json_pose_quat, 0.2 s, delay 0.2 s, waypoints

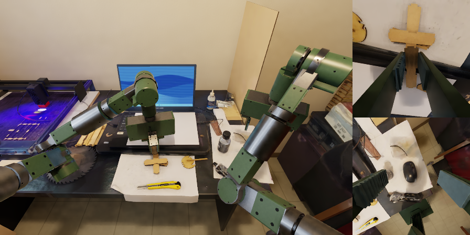R 545 -290 156, 23 -14 -96, -51 -86 0, 86. L 550 82 61, 0 0 -100, -21 98 0, 20. Base. Head 0 40. Camera 137 -1 559, 77 0 -64, -1 -100 0
{"right": {"position": [0.545, -0.290, 0.156], "rotation": [0.036, 0.956, -0.261, 0.132], "gripper": 0.086}, "left": {"position": [0.550, 0.082, 0.061], "rotation": [0.001, -0.107, 0.994, 0.000], "gripper": 0.020}, "base": [0.000, 0.000, 0.000], "head": [0.000, 0.697]}

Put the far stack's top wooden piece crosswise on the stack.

{"right": {"position": [0.545, -0.291, 0.156], "rotation": [0.034, 0.957, -0.260, 0.127]}, "left": {"position": [0.541, 0.078, 0.060], "rotation": [-0.001, -0.062, 0.998, 0.000], "gripper": 0.014}}
